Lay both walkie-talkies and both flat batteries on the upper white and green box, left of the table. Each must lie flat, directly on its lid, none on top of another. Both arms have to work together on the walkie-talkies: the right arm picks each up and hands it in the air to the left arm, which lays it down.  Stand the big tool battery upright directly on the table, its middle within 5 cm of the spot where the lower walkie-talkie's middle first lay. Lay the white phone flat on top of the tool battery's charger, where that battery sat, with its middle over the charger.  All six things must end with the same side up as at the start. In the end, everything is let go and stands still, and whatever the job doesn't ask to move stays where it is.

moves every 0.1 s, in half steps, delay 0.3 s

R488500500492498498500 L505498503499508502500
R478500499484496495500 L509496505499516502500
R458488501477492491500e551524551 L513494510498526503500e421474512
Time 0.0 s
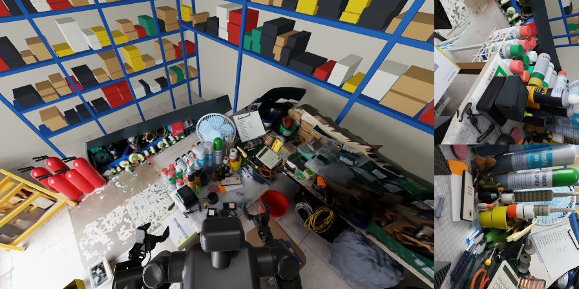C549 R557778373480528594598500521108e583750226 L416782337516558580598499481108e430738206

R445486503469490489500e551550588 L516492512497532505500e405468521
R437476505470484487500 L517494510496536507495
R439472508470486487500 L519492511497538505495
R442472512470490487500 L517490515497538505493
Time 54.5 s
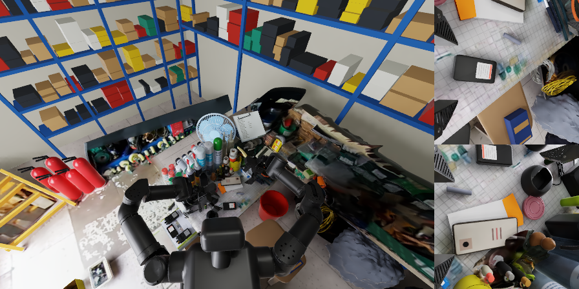C549 R549782414456590501501500600095e612707334 L507791371560580508516497401075e403696332

L517502507501506498500
L513502505501504498500
L513502505501506498500
L513502505
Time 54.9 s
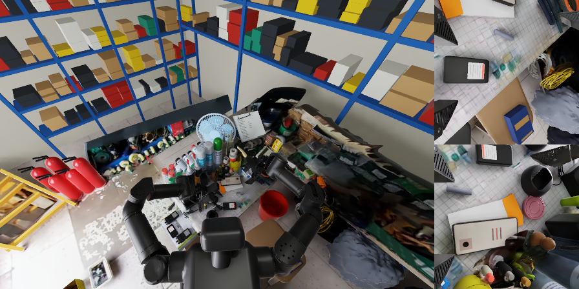C549 R549782414456590501501500600095e612707334 L511793373561579505510499400075e407698335

L512502507502504501500
L510500503
L506498501
hold
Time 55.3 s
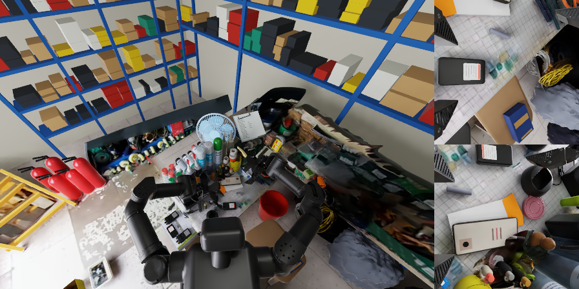C549 R549782414456590501501500600095e612707334 L513793374562579504507500400075e409699336

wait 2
L506514501
L512530500
L519552499
L522564499
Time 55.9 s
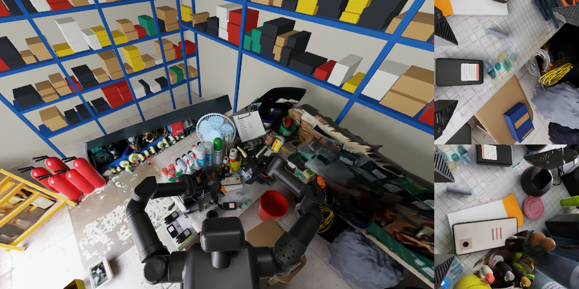C549 R549782414456590501501500600095e612707334 L514793374561579504506500400075e411699337

L520560498
L517550498
L513542501
L512538500
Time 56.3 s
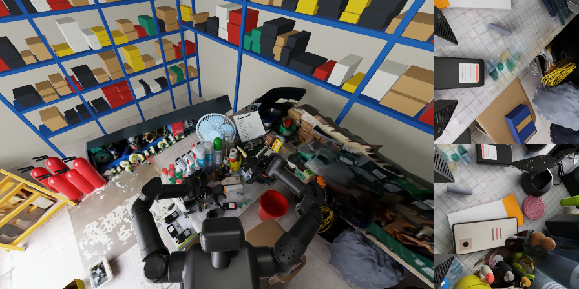C549 R549782414456590501501500600095e612707334 L518803375562579504506500400075e415705339

L507522500500500500460
L503508499500500500460
L500502500501500498460
L500502500501500498460
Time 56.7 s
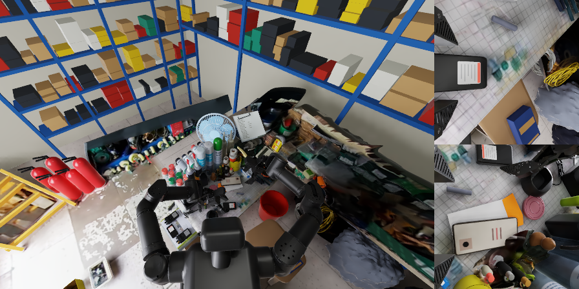C549 R549782414456590501501500600095e612707334 L521810375561579503506500400072e419710340

L498502499500500500460
L497502501500500500460
L497484501
L496468500
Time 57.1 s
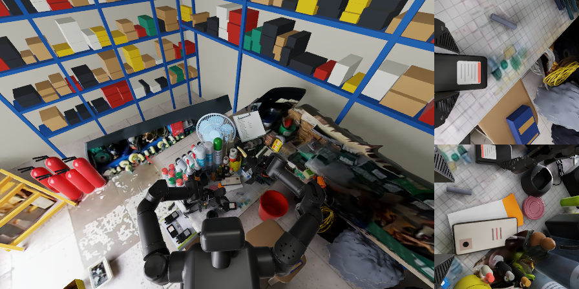C549 R549782414456590501501500600095e612707334 L522811375562578503505500400053e420711340

L489442491
L483426481
L482436483
L485454482
